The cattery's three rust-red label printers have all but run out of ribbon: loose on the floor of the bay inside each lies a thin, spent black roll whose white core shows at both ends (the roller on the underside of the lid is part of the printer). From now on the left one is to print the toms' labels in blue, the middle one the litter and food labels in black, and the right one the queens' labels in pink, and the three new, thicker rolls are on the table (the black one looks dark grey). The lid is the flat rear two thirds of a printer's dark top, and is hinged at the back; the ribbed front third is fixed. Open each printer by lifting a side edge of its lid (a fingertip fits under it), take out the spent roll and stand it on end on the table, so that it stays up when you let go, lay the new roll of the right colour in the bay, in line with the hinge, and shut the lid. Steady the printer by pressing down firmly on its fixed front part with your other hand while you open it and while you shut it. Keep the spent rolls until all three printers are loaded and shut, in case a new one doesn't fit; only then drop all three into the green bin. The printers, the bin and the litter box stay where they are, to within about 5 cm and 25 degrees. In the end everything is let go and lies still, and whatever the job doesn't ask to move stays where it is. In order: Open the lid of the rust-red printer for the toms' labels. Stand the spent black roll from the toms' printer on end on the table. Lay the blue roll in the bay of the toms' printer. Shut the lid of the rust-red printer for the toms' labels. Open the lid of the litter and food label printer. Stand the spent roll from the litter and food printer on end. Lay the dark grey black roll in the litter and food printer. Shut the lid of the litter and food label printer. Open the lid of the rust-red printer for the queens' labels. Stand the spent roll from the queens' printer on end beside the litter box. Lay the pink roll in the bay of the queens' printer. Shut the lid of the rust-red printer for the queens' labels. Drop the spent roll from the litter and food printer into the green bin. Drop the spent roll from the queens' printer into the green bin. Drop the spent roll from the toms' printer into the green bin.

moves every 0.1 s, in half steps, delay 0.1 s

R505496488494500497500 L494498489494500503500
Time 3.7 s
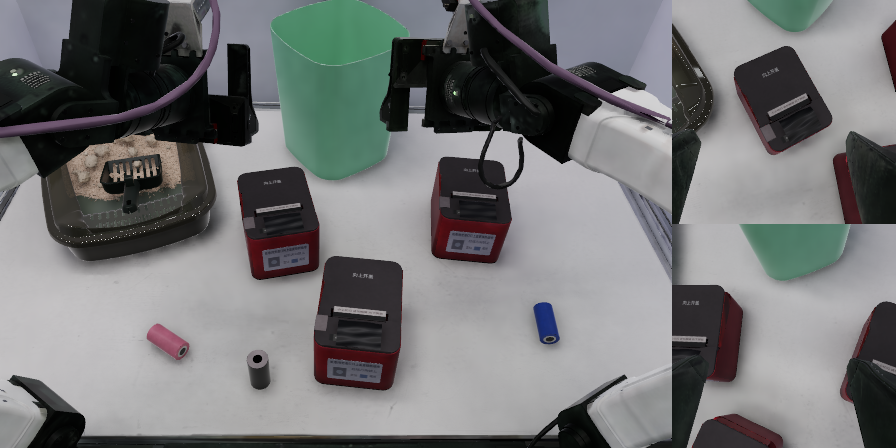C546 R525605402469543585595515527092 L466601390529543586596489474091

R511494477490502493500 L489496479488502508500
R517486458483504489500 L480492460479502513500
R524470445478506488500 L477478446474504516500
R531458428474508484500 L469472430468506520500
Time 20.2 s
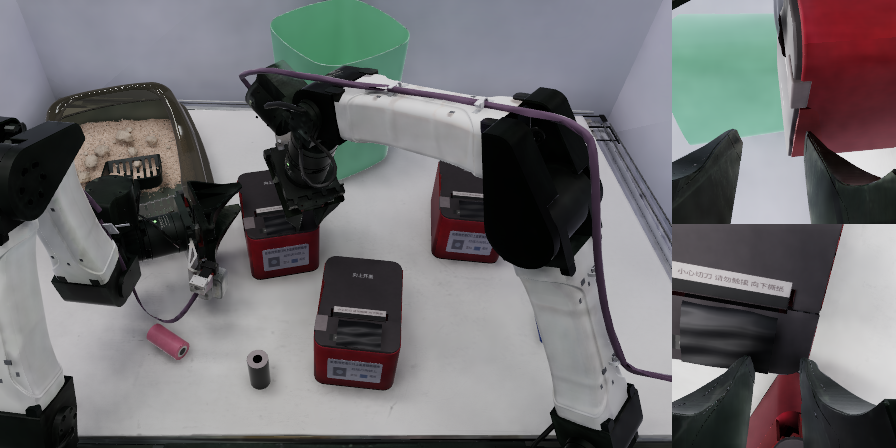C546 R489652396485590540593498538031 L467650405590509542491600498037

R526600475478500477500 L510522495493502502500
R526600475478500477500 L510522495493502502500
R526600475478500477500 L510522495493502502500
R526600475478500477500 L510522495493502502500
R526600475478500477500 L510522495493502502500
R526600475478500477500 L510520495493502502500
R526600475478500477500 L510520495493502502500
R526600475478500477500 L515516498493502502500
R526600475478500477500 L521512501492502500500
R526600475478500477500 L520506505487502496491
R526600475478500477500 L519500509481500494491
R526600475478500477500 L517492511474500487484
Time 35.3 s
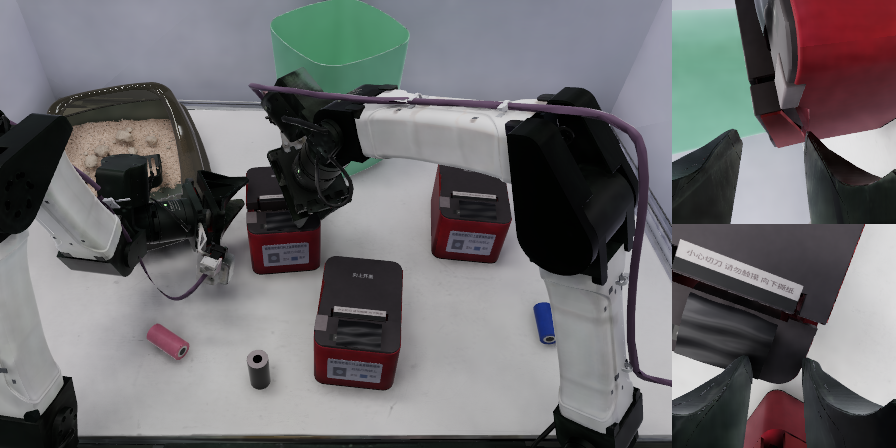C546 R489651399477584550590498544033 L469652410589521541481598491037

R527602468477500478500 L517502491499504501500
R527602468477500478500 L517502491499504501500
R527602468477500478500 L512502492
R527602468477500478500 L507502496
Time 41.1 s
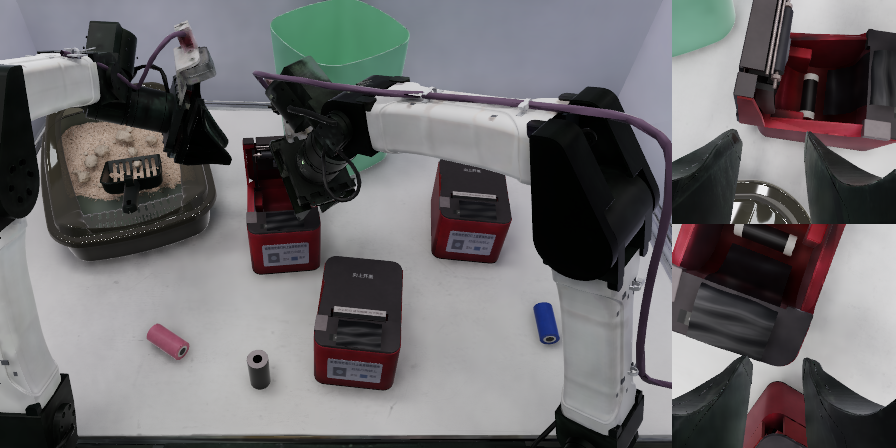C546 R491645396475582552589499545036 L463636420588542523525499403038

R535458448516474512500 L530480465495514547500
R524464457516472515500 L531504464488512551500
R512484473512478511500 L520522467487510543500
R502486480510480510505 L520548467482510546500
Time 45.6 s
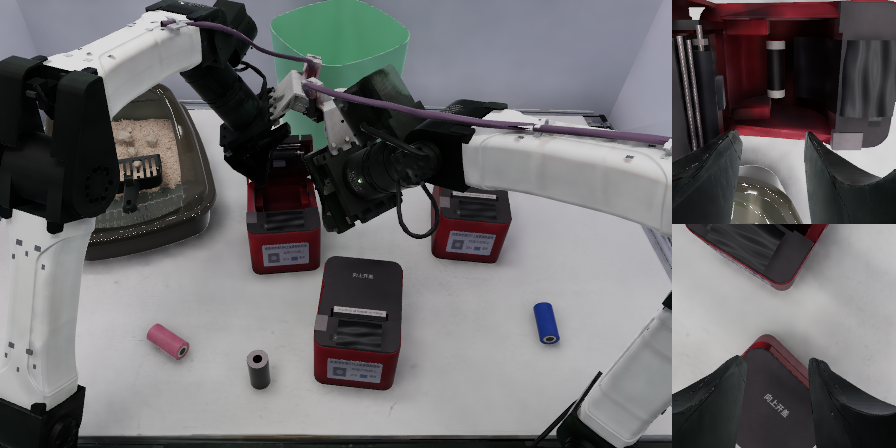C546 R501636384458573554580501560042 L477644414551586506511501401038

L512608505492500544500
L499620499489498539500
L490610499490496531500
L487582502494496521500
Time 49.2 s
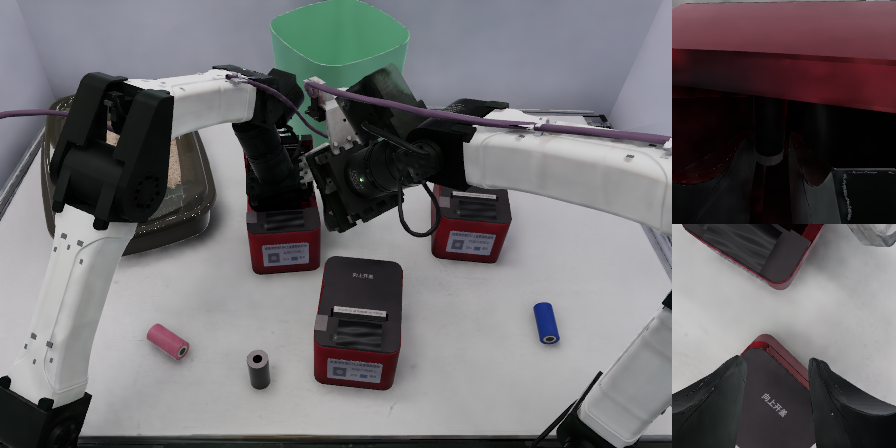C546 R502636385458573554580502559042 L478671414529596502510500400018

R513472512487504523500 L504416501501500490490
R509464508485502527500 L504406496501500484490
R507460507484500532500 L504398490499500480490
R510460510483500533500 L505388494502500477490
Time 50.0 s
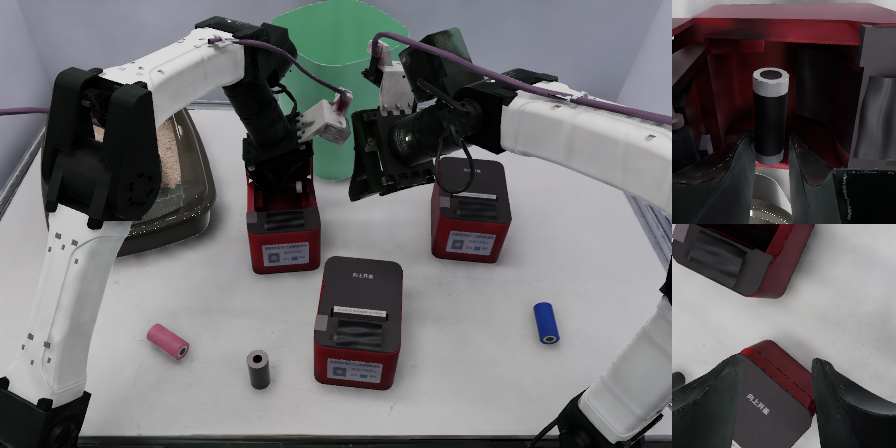C546 R510631393448571548583528549046 L480653415538593502510498401018

R510450510480500539500 L541374465507506449490
R503464508480500536500 L555390456506508440490
R495484506480498533500 L562406451506506435490
R477508495484496523500 L568426457508506433490
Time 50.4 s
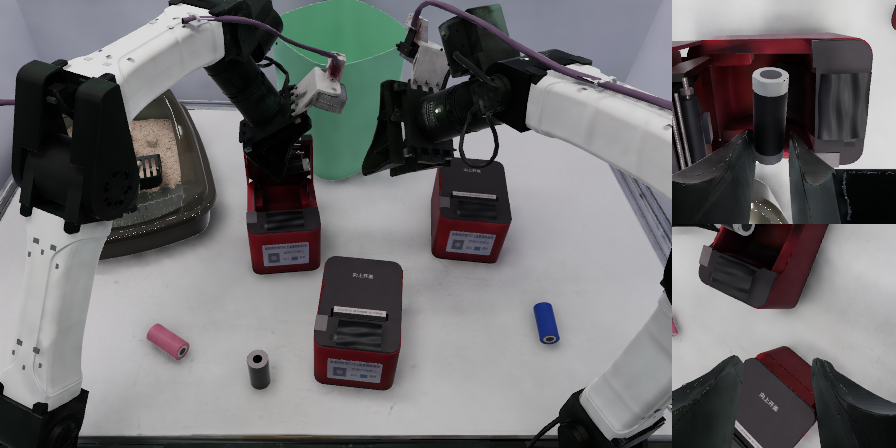C546 R514625397440565546579543543046 L484641410554584502508497400018

R469520493489494517500 L575436466510506430490
R473514494496494513500 L578444472512506429490
R480512495496494510500 L583444473513506427490
R484510493497494509500 L578446477514506429490
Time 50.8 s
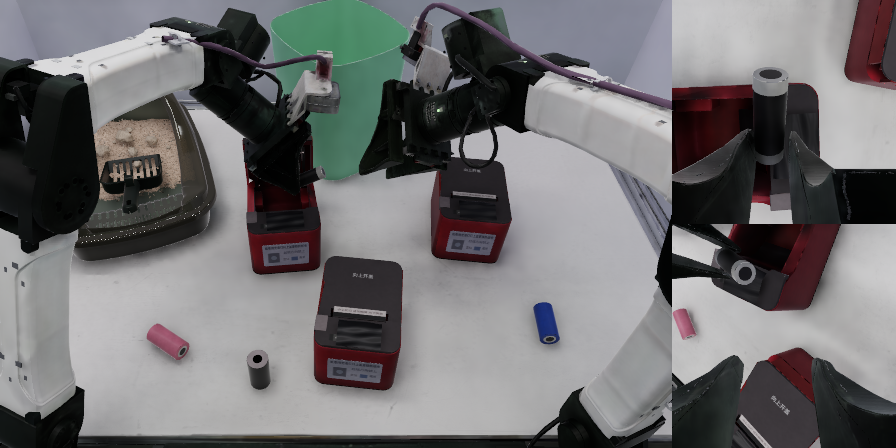C546 R513626397437564543577549540046 L491640402572569501507493400018

R486508495497494509500 L574446482518506434490
R487508493499494507500 L569444485518508443490
R487510493497494506500 L559444489517508450490
R490510493496496504500 L549444494517508456490
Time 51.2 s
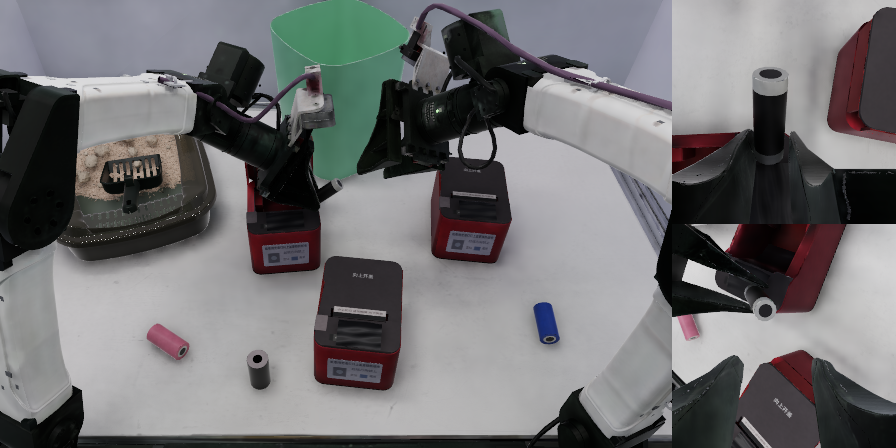C546 R512626397435563543576551541046 L498643398585552502507493401018

R493506496 L538446494516508463490
R496502496 L532448492514508467490
L528448491516508471490
L526452486515510473490
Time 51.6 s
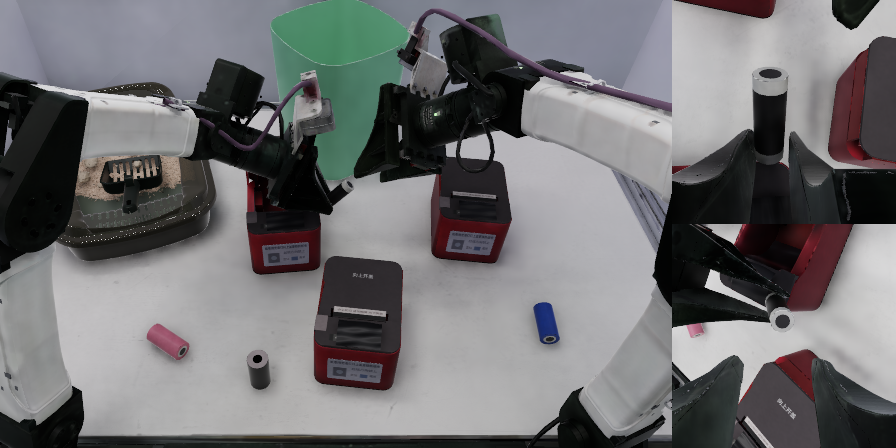C546 R511627397433562541575553541046 L502644398591542504507494400018

L525454485513510474490
L522452488512508476490
L518452489511508480490
L514450491511508483490
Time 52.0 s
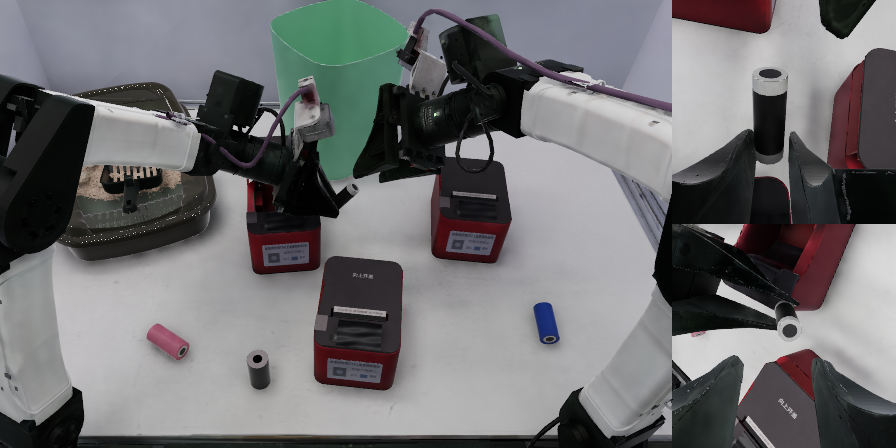C546 R511627397433562541574553541046 L504644397593536504506495400018

L511452491511508485490
L510454490509508487490
L508456488508508488490
L507462490508506491490
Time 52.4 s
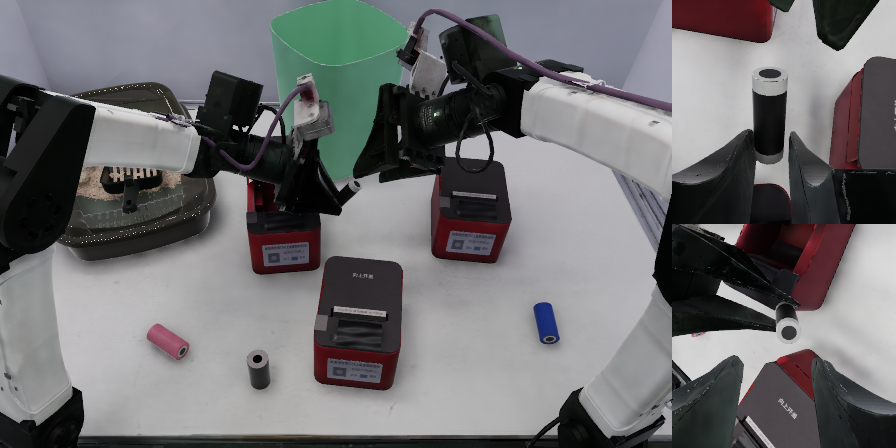C546 R511627397433562541574553541046 L505643397594534504505496400018

L504472493507504493490
L501488496
hold
L499510501
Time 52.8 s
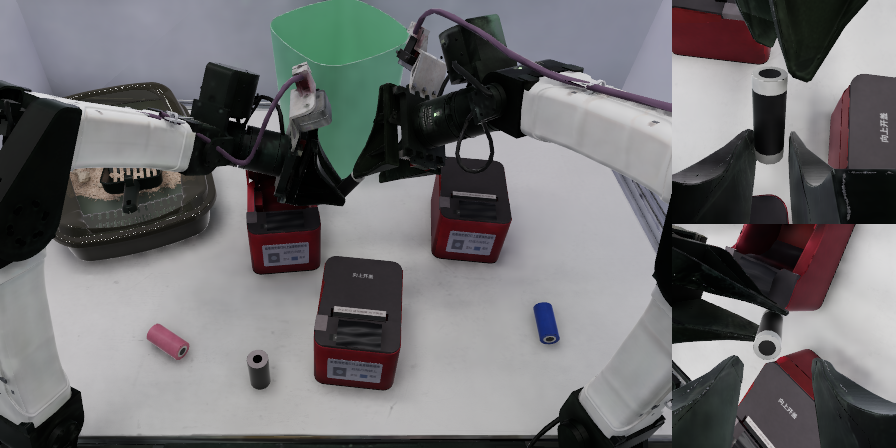C546 R511627397433562541574553541046 L506637396596529502502500400018

L499508501
L499508504
L500508503
L500508503
L499508501
L499508501
L500506503
L499506501
L499506501
L499506501
L499506501
L499506501
L499506501
L499506501
L499506501
R489508500 L499506501
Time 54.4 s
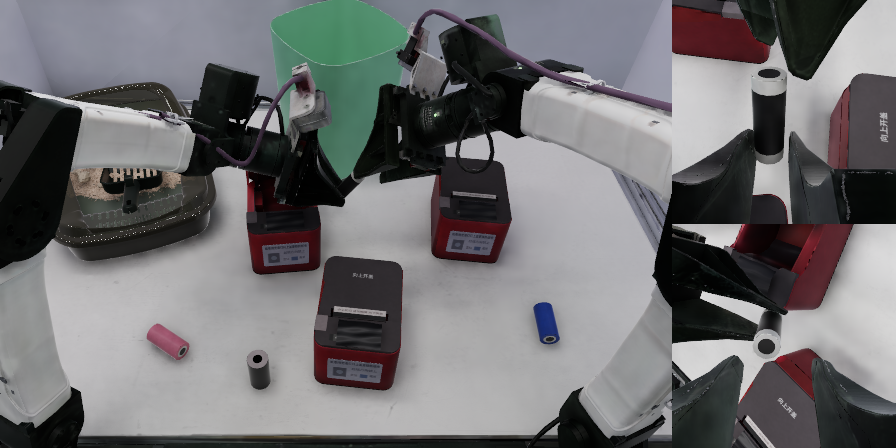C546 R511627397434563541575553541046 L506637396596529502502500400018

R480516501 L500504500
R480516501
R479520505504500501500
R482518511
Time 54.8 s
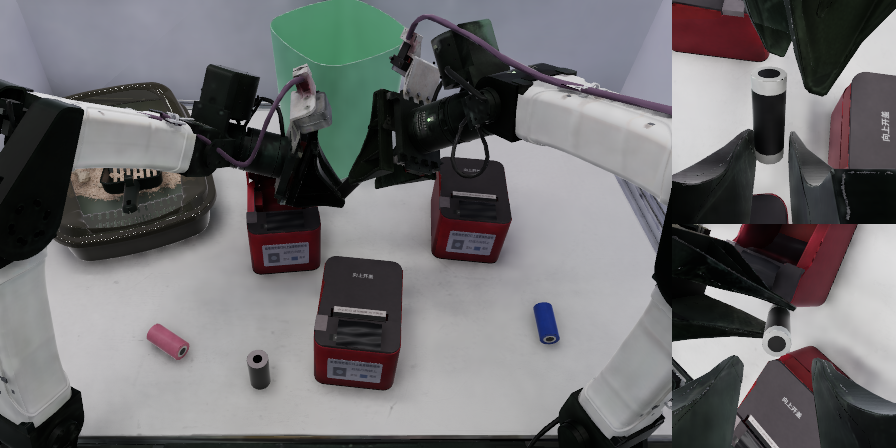C546 R509628395434563540575553541046 L506638396596529502503500400018

R481520512
R482516513
R482514516
R484516515
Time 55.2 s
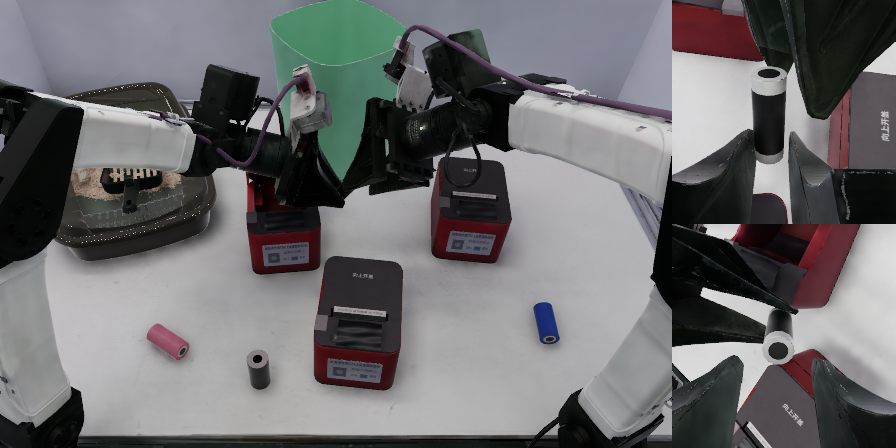C546 R507631395434563540575552541046 L506638396596529502503500400018

R482516513
R485514513
R488510513
R492506514
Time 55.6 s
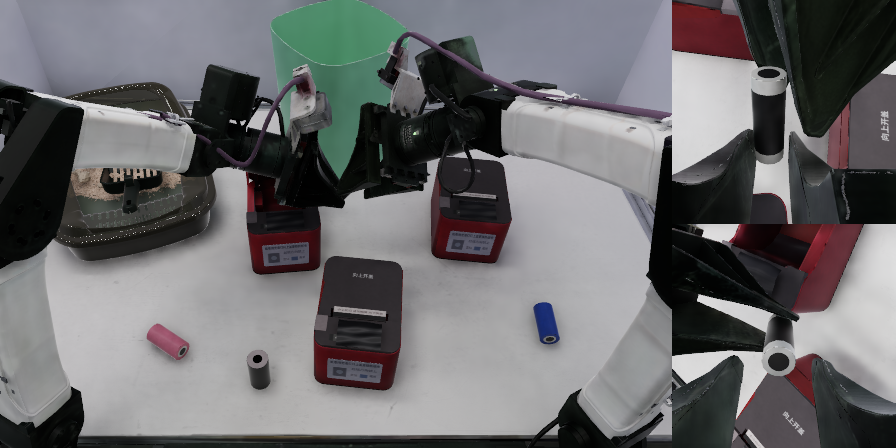C546 R505633395434563540575552541046 L506638396596529502503499400018

R495504512
R493504510
R493504510
R495504509
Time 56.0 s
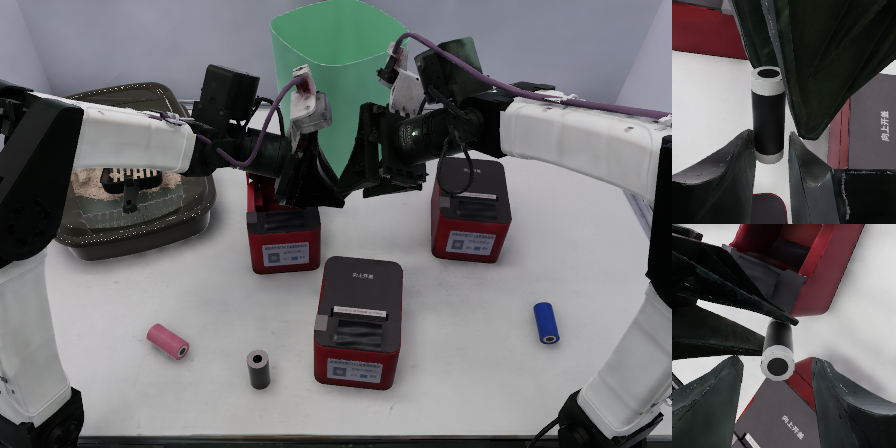C546 R505633395434563541575552541046 L506638396596529502503499400018

R497502506
hold
hold
hold
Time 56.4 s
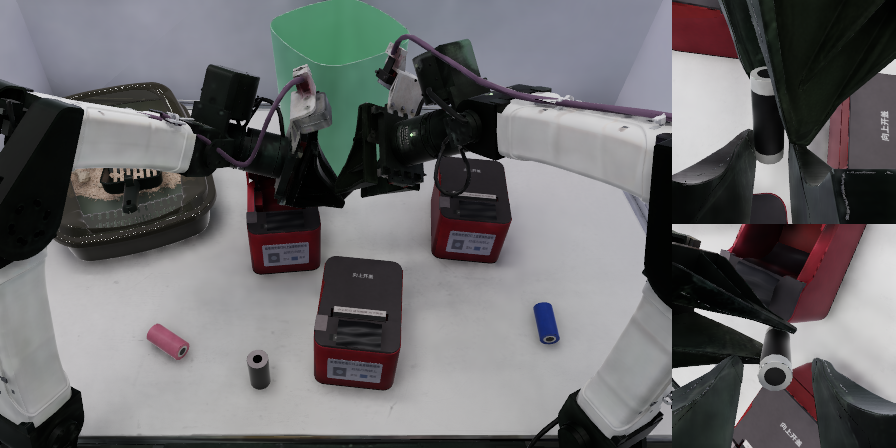C546 R505633396433562542575552542046 L506638396596529502503499400018

hold
hold
R500500500499500499460
R500500500499500499460
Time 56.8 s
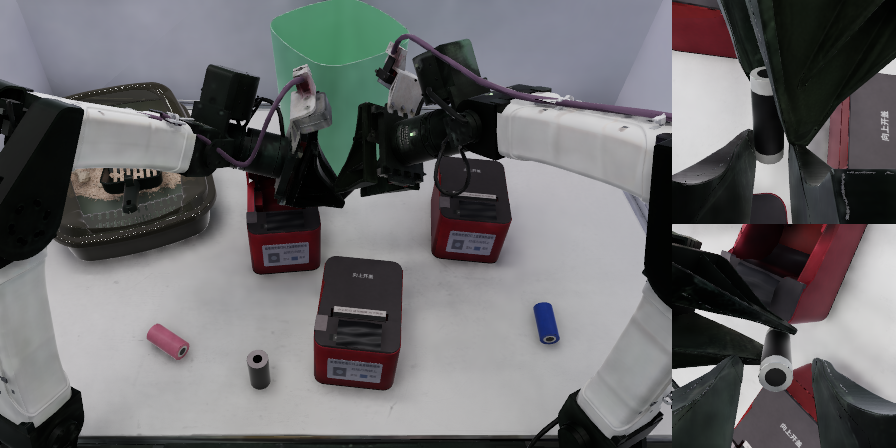C546 R505633396433562542574552542046 L506638396596529502503499400018

R500500500499500499466
R500500500499500499483
R500500500499500499483
R500500500499500499483
L499500501500500500525
L500500500500500500525
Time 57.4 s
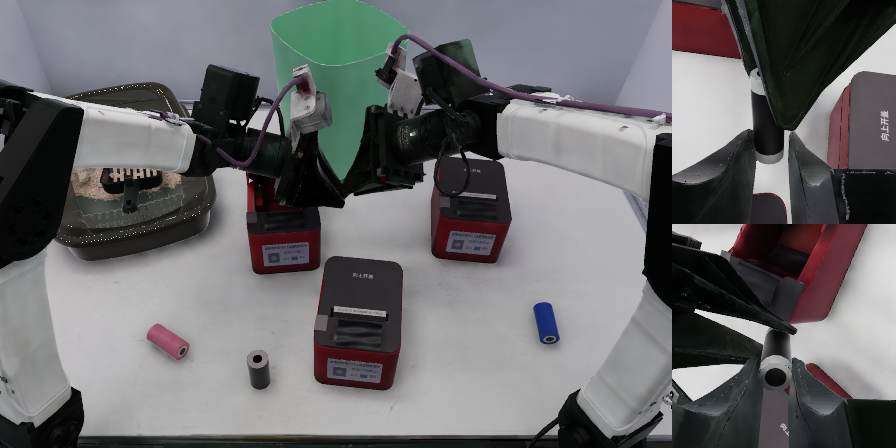C546 R505633396433562542574552542018 L506638396596530502503499400018

L500498500500502500523
R500492500
R497484503
R497484503
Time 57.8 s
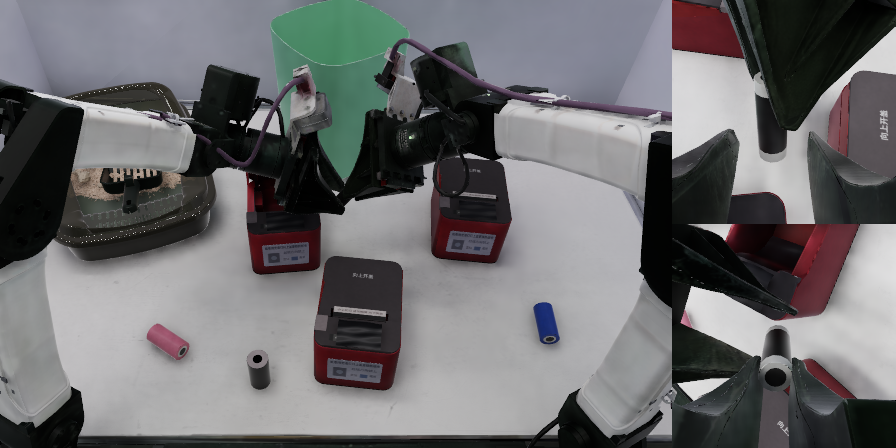C546 R505635396435564540575552540018 L506638395595530502503499400041

R499488501
R508480500 L482502502
R520468499 L465506503
R541476489503502494490 L437502509501498499500
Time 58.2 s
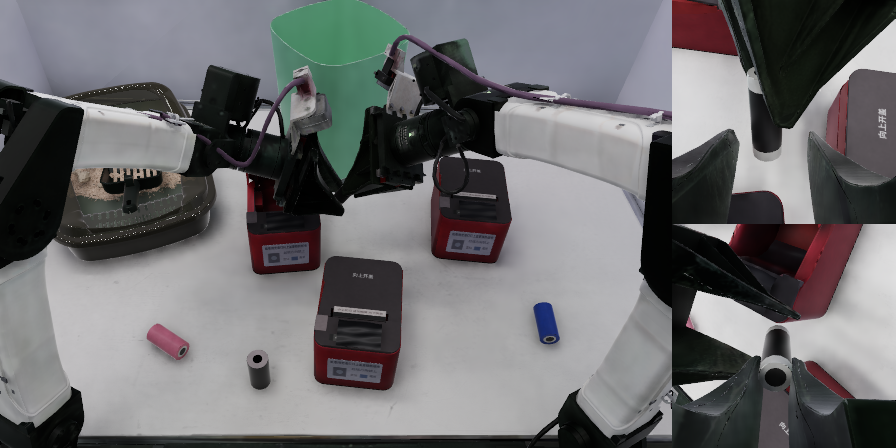C546 R505634396434564541575552540018 L505638395595530502502498400041

R559488478501504487490 L414500516501496499500
R561498475502506486490 L418498511
R570522469499508480490 L421490511503494497500
R576548462495510473490 L425482513504494496500
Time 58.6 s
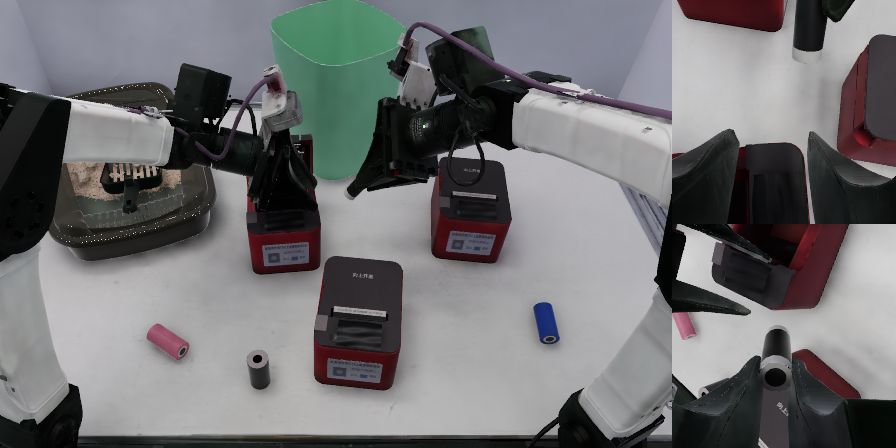C546 R510630395437565543577549540018 L495640400595531506507498400041

R586566455492512468490 L419478520504492496500
R571556465493510472490 L433480517504494496500
R574552465495510473490 L431480518504494496500
R577550468496510472490 L433476522505494494500
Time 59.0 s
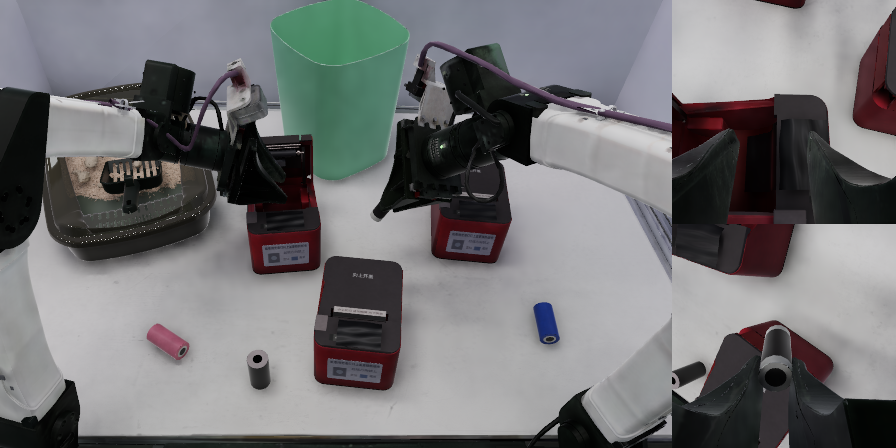C546 R518635390447572544584541535018 L484641404594531511513497401041

R588560459495512468490 L422472531505492494500
R574550465495510473490 L435470529507494496500
R575552463496510472490 L435476532505494494500
R579554465495510470490 L436486528503494494500
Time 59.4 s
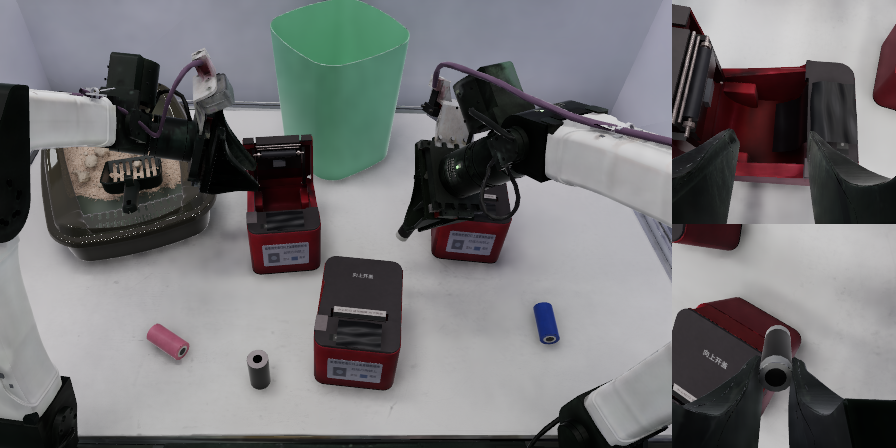C546 R527641386457578546590532530018 L473639409594530518519499402041

R589562457493512466490 L423494535500492494500
R575550463493510472490 L436496528500492494500
R576552462495510470490 L435492529501492496500
R581554460493510469490 L436492525501494496500
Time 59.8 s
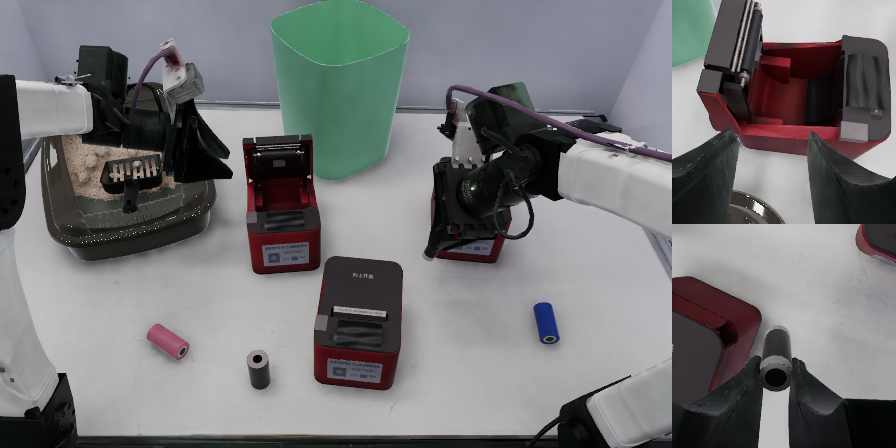C546 R536646381468583546594522525018 L462639415593530524525500403041

R592562454493514466490 L423490535503492494500
R596570453492514465490 L414492537501490493500
R593576453493514463490 L413494534500488494500
R572562464493510472490 L444492519500494494500
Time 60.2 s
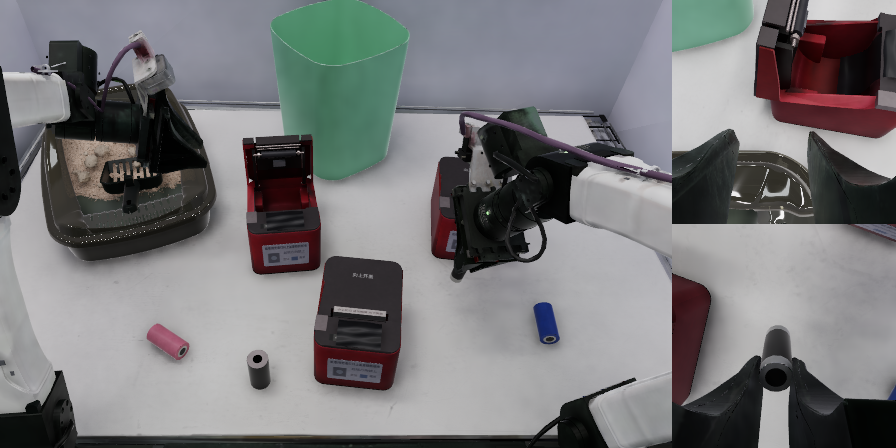C546 R546653376481587546598511519018 L451638421591529530531501405041

R550562478495506479490 L461490513500498494500
R534560493500504486490 L472490507500500494500
R525560496501502490490 L479490505500500494500
R521558498500502492490 L483492501500500494500
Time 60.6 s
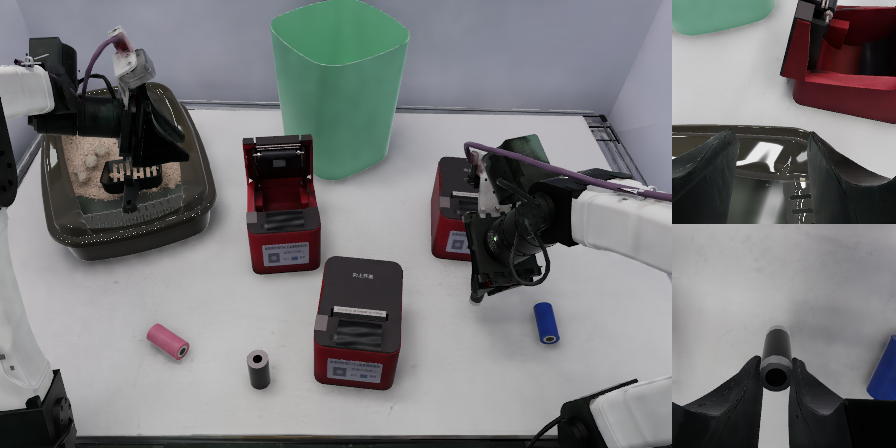C546 R552661373490589545599503516018 L445639424590529532534501406041

R518548501501502493490 L490490496500500494500
R516540504503502494490 L496490496501502493500
R516540501 L496490499501502493500
R515540498 L496490499501502493500
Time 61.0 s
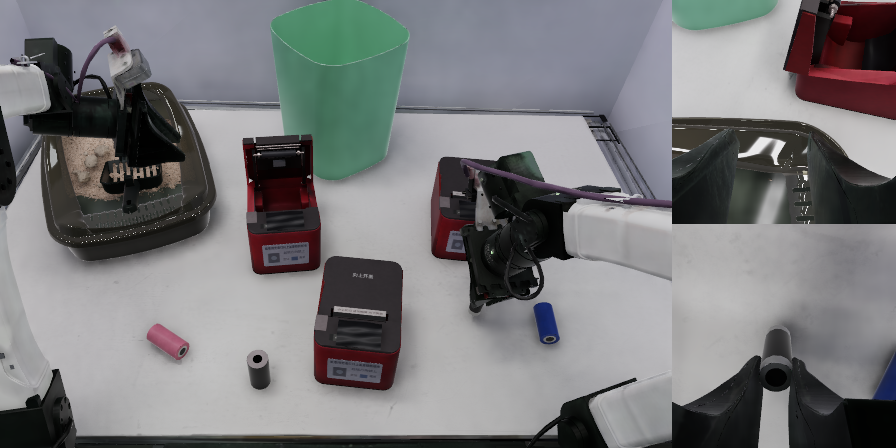C546 R552666373491589545599502516018 L444639424590529533534500406041

R517534497 L496490499
R517528494 L496494499
R517520494500502494514 L499496499
R517520494498502493513
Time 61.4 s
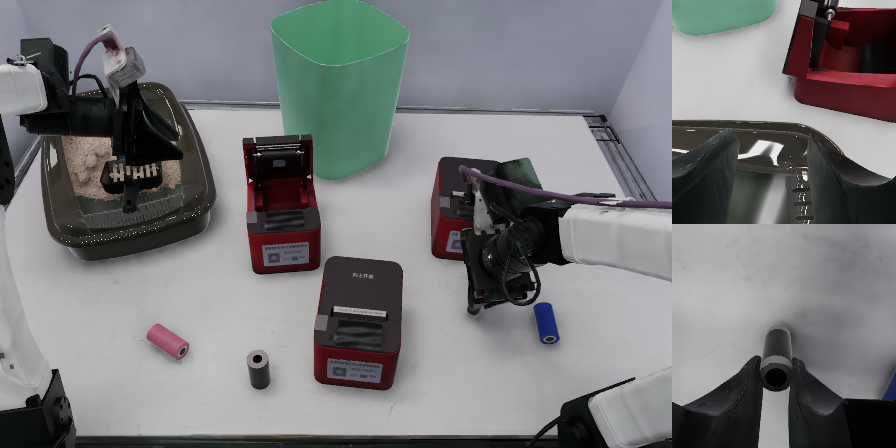C546 R552668373490588546599502516018 L443638424591527532534500406041

R517520491497500494512
R518522489497500494500
R515520490497500494500
R511514494
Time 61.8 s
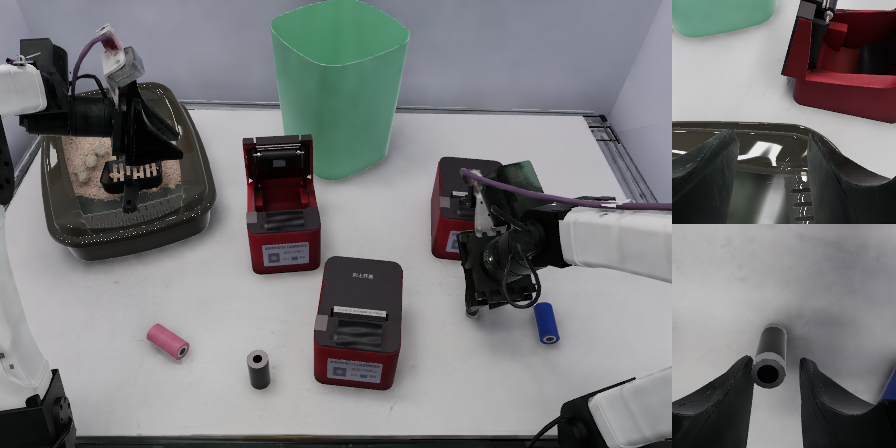C546 R553669373491588546599502516030 L443637424591526532533500406041

R504504498
R501500501500500500516
R501500499500500500516
R500500500500500500512
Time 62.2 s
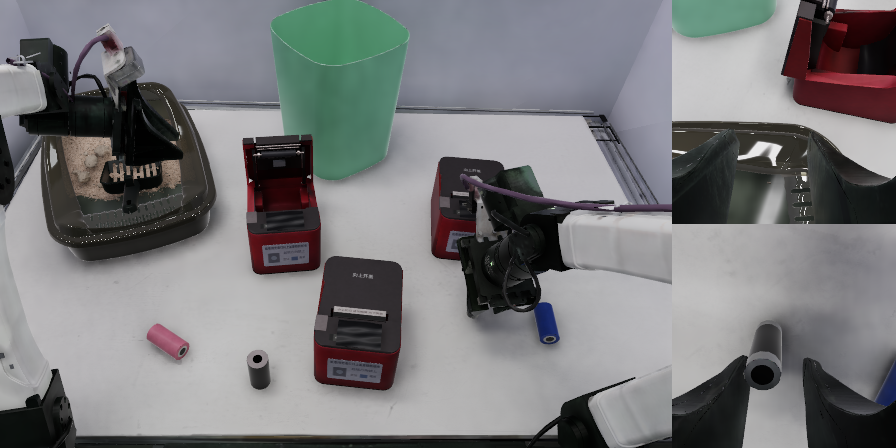C546 R554671373493589545599500516040 L443637424591526532533500406041

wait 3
R499484499
R499468499
R499442499
R499416501
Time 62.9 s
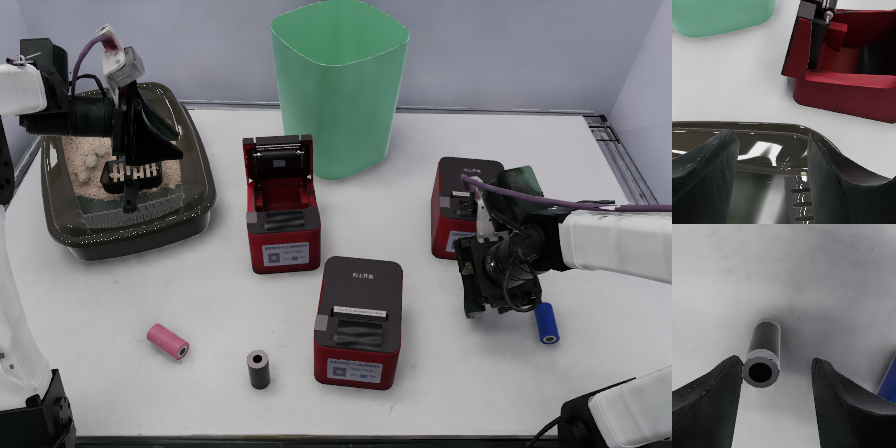C546 R554671372493589545599500516046 L443637424591526532533500406041

R524412503504508501500
R554424492506516500500
R581466480504524498507
R583494476503522500507
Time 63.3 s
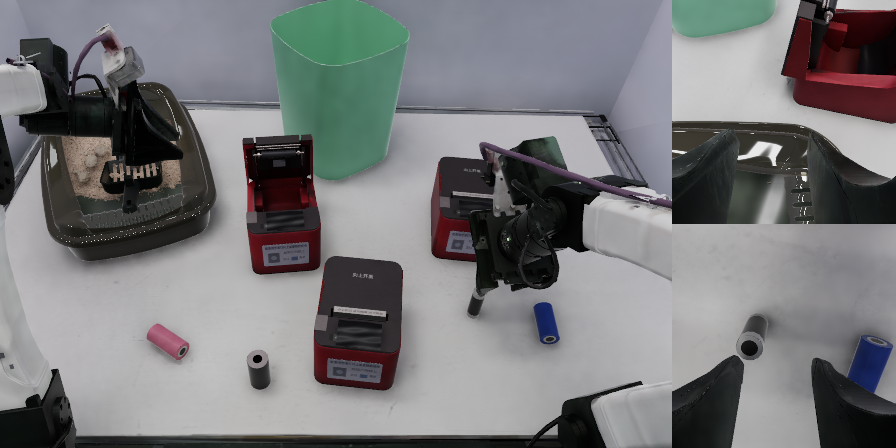C546 R559659374495587550599500510047 L443637424591526532533500406041

R571514479504518501505
R543522480500508500500
R529514492503504503500
R520504505510502504500
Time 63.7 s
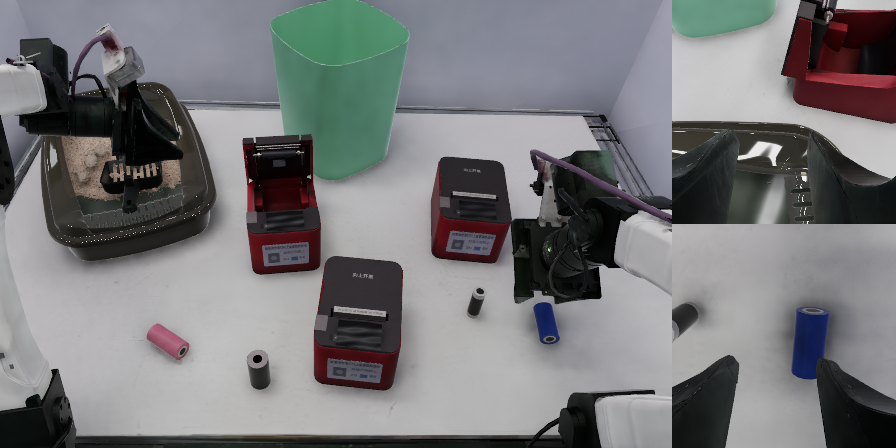C546 R571661371503586550600498497052 L443637424591526532533500406041

R523502505510504504500
R520502505510504504500
R513498507509500505500
R506498508507500504500
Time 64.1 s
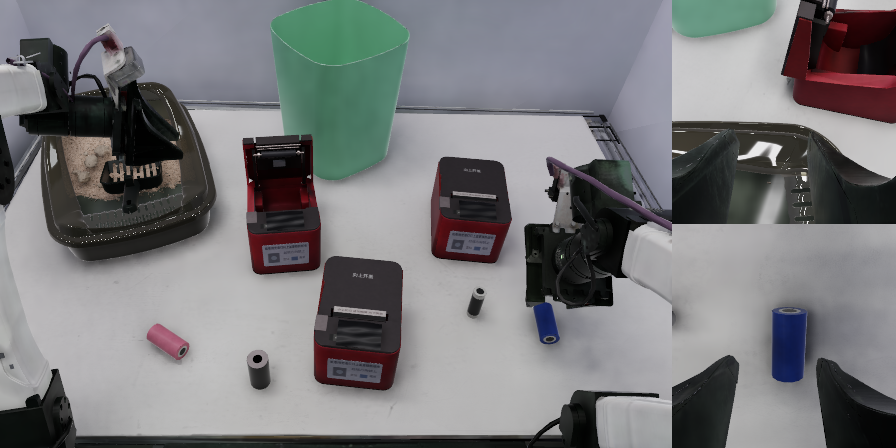C546 R576662370506585552600498493052 L443637424591526532533500406041

R504498507507500504505
R503498506507500504505
R507500504507500504500
R510498504507500504500
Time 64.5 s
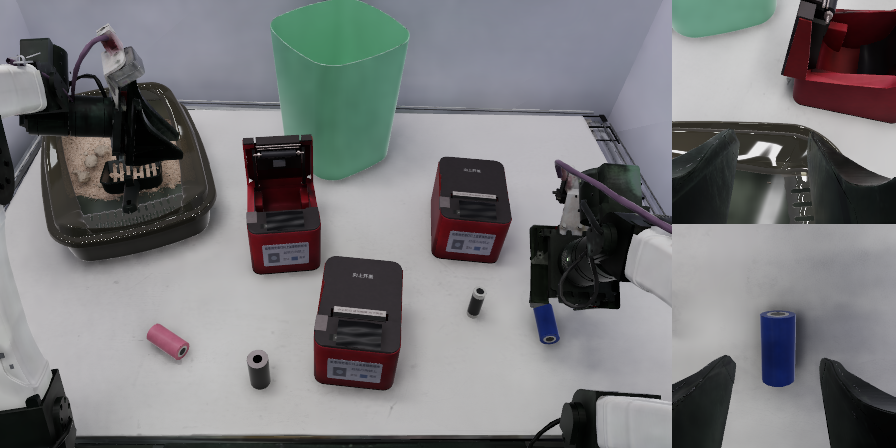C546 R578663370507584553600498491056 L443637424591526532533500406041

R503496506507498504500
R497496506506498505500
R493494507504496504500
R492494506504496504500
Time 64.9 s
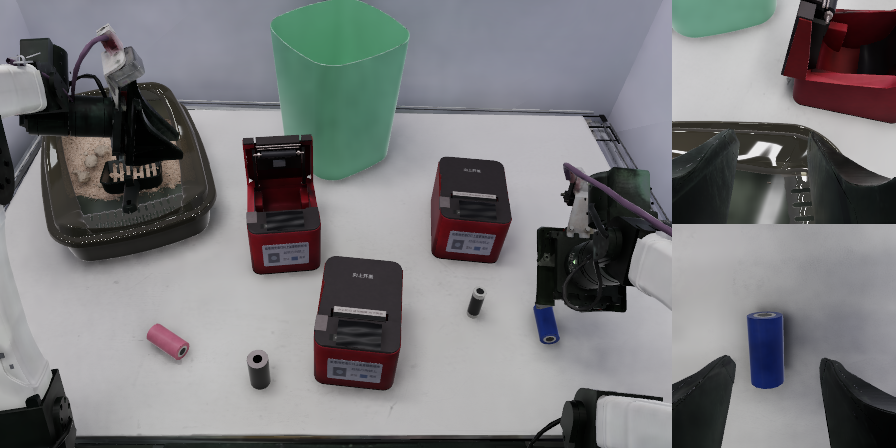C546 R580663370508584554599498489056 L443637424591526532533500406041

R492494506504496504500
R492494506504496504500
R493496504
R496496504
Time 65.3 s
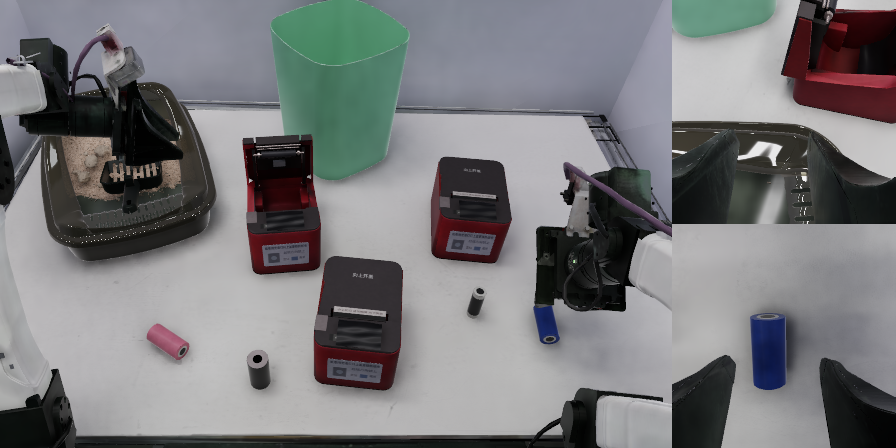C546 R580663371506583555600499490056 L443637424591526532533500406041

hold
hold
hold
hold
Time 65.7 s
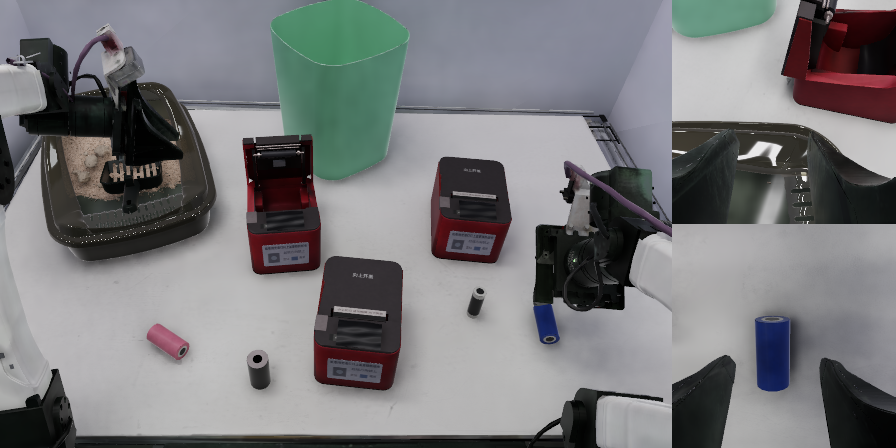C546 R579662371505583556600500491056 L443637424591526532533500406041

R498514496500498500500
R495528490499496499500
R495544490
R496550496
R497546506
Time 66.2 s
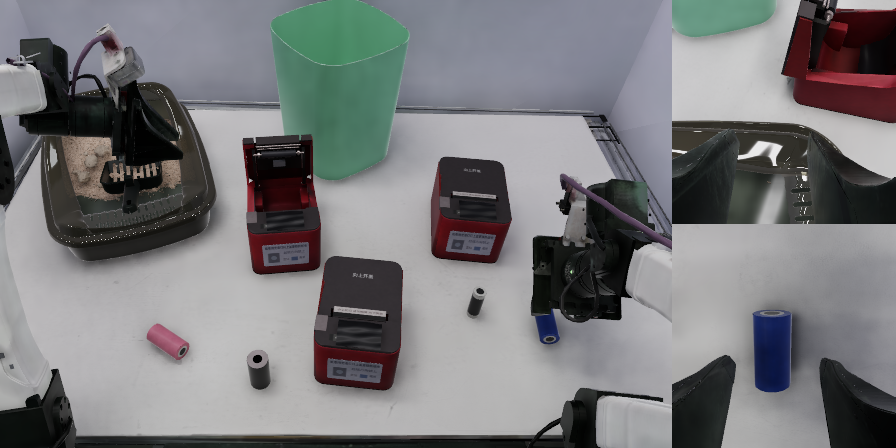C546 R579667369505584555600500492056 L443637424591526532533500406041

R497542509
R500532511
R499524513506498500500
R499520513506498500500
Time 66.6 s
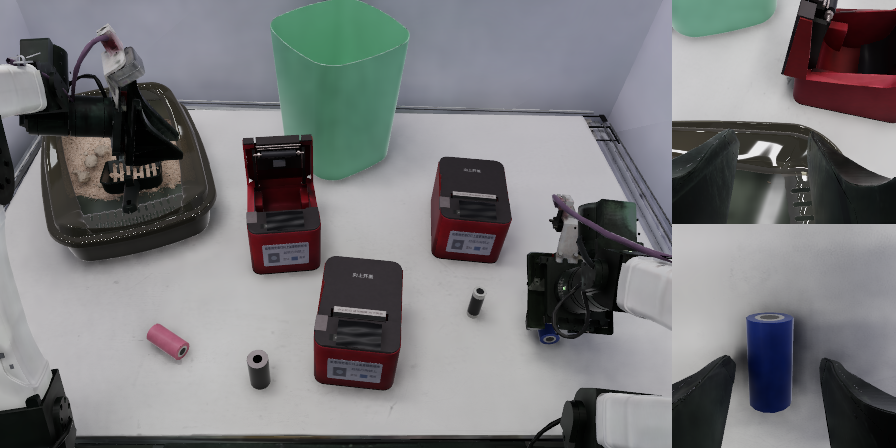C546 R579674369505584554600500492056 L443637424591526532533500406041

R497520509
R499512507
R500500500500500500500
R500500500
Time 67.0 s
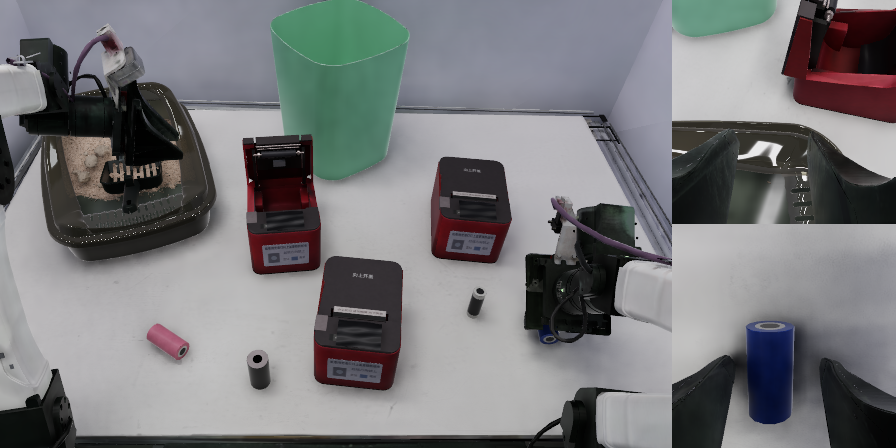C546 R579675369504583556600500492056 L443637424591526532533500406041

R500496497
R500496497
R500496497500500500460
R500496497500500500460
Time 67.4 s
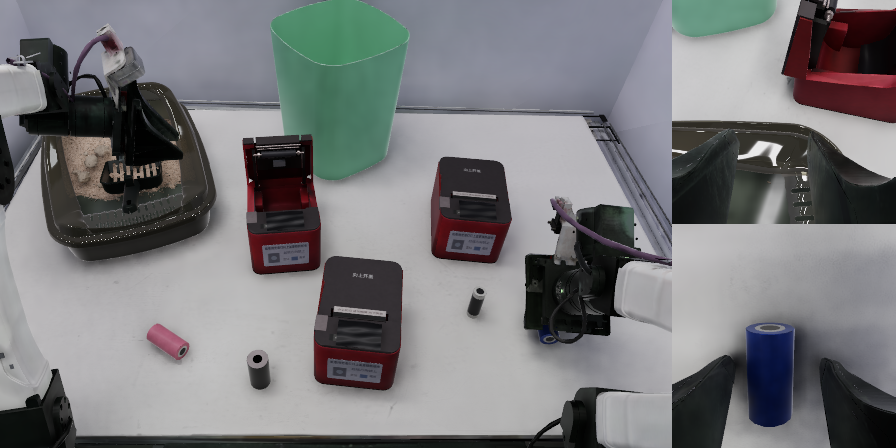C546 R579675370504583556600500492051 L443637424591526532533500406041

R500498497497500500460
R500500494497500500474
R500502494497500500474
R500500497497500500474
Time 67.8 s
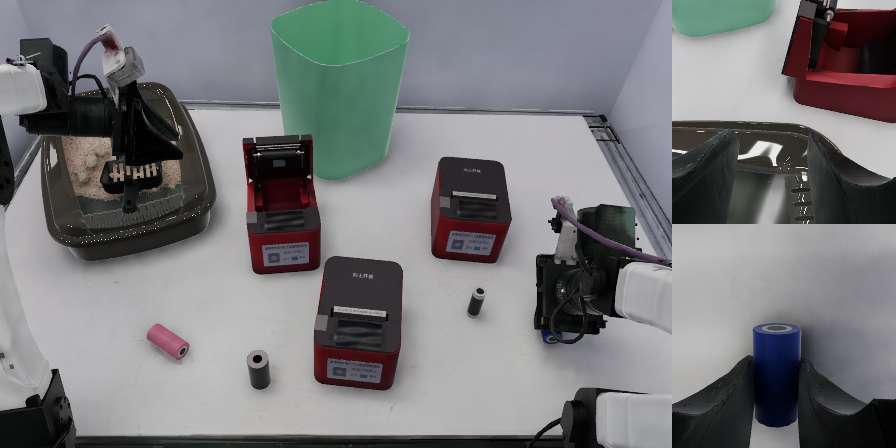C546 R579675370504582557600500493027 L443637424591526532533500406042

R500482500
R501464501
R495434506500498500490
R491412513503496500490
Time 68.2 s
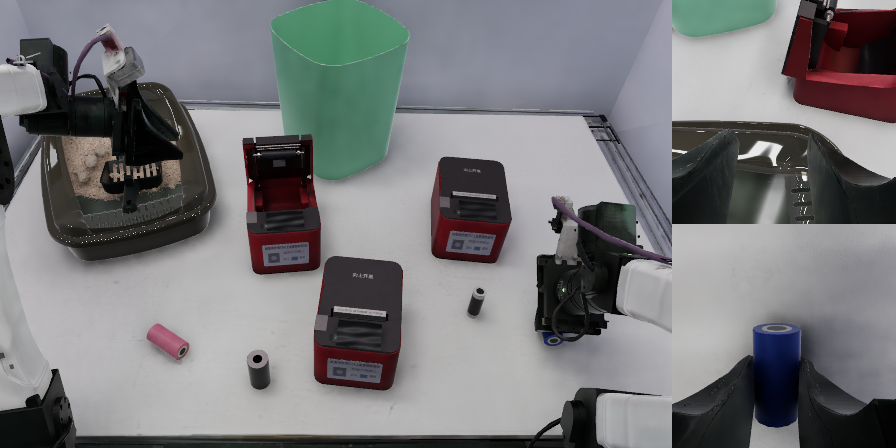C546 R579673369504584555600500493027 L443637424591526532533500406042

R489426509
R466446510499484501490
R442466512496474502490
R434470518497470503490
